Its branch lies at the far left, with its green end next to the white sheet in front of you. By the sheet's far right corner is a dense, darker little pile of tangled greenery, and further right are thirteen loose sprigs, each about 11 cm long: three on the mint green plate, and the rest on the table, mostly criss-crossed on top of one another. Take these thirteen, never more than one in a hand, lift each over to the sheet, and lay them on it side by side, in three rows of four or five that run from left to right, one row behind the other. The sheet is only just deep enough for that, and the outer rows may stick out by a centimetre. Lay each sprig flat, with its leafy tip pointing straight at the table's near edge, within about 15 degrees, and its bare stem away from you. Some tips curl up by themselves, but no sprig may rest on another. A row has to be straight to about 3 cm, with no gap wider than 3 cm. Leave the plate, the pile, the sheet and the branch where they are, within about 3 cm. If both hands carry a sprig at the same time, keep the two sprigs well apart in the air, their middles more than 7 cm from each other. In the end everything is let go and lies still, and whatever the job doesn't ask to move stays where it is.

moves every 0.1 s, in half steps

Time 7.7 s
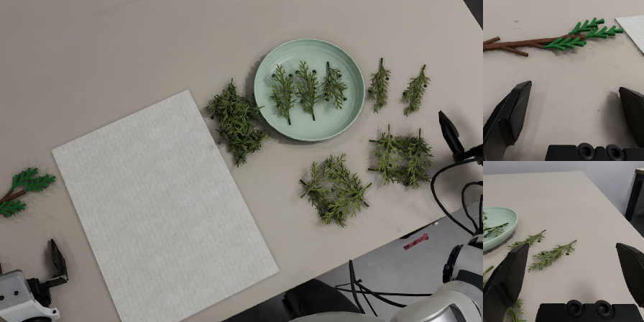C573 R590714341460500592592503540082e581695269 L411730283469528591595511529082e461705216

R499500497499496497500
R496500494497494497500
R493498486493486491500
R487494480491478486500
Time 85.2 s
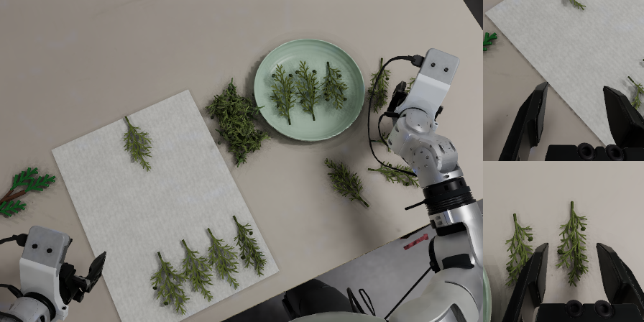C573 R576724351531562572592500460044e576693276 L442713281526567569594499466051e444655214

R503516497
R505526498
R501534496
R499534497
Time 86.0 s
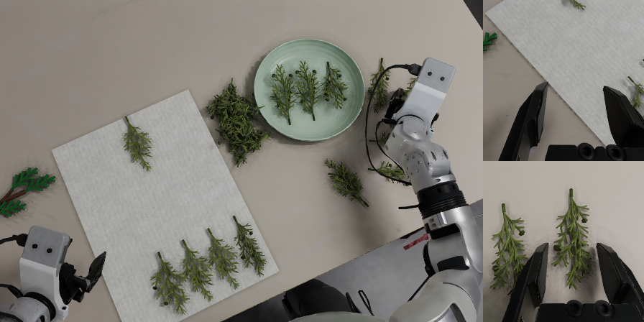C573 R577731351531562572592501460037e575695275 L442713281526567569594499466051e444655214

R499508497498500499460
R499506497498500499470
R497506497498500499478
R497506497498500499478
R497506497498500499478
R497494497
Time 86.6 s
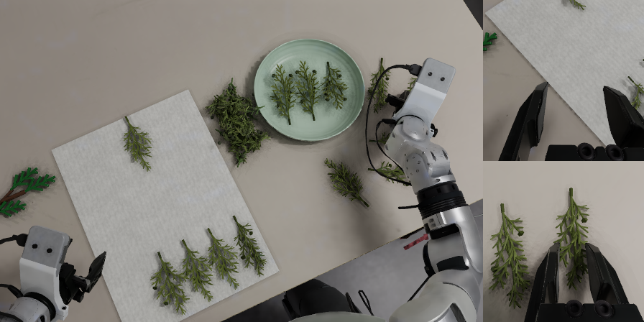C573 R577731351532562572591501459023e575695275 L442713281526567569594499466051e444655214

R497482497
R496466499
R500454500
R494456500498494499490
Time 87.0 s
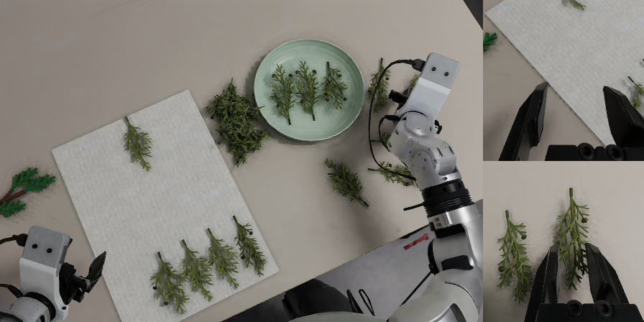C573 R577725351532562571591500460023e576694275 L442713281526567569594499466051e444655214

R487456501500490500490
R474468500501480498490
R463480500501472498490
R454486497500464496490
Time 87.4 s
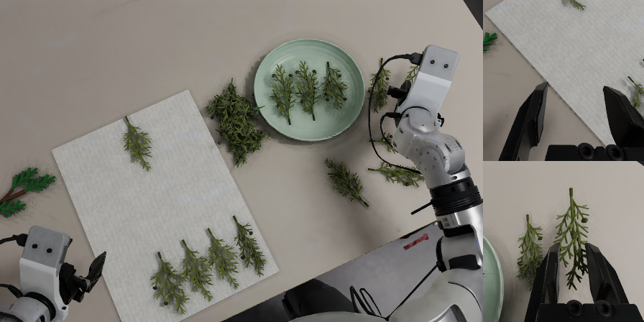C573 R573719351524561575596499470023e578691276 L442713281526567569594499466051e444655214

R447494492496458494490
R442494488496454494490
R441494485495454496490
R443492482496454494490 L507500503500504500500
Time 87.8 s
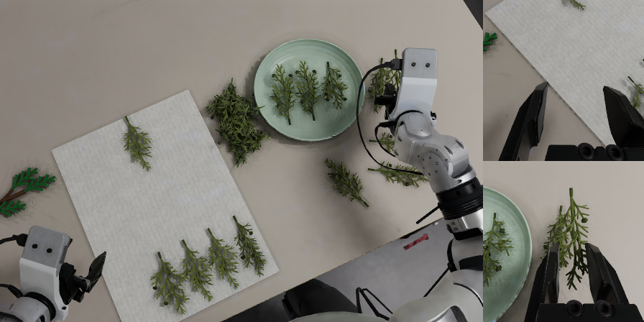C573 R564717350505561579600496496023e581689275 L442713281526568569594499466051e444655214

R441494481495454496490 L512500507500508500500
R442494477496456494490 L531498514501520498500
R443494475495456496490 L542496523501530498500
R443492471496456494490 L555492530500538500500
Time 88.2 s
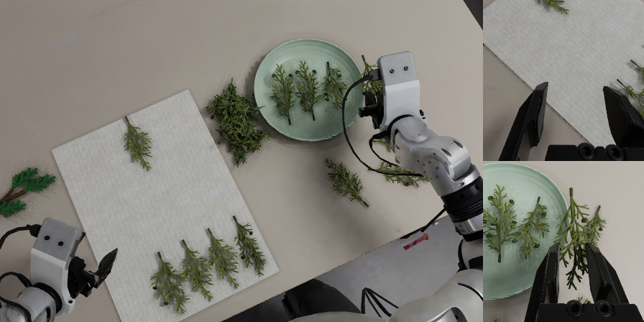C573 R555715347487562577598495520023e583686275 L446713283533567566590497457051e443656216

R446494468494456493490 L560492533500542500500
R445492465494456493490 L565492532498544499500
R447492466494456493490 L565492532498546499500
R448492462494456493490 L567490531500546500500
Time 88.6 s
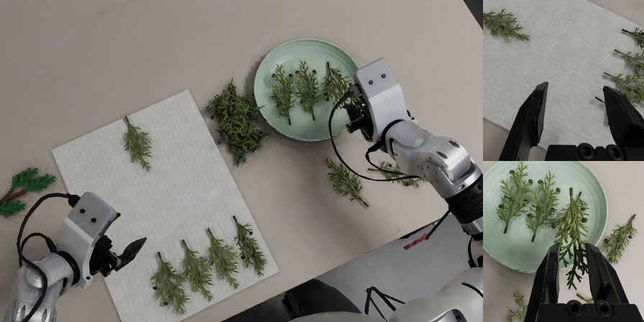C573 R544713340468566568587492549023e585682276 L460712289553568551573495432051e442657226

R449494460493458495490 L567488531502544501500
R449496454493458495490 L568486529502544501500
R450498452493458495490 L568484529502544501500
R452498448494458493490 L569484527504544501500
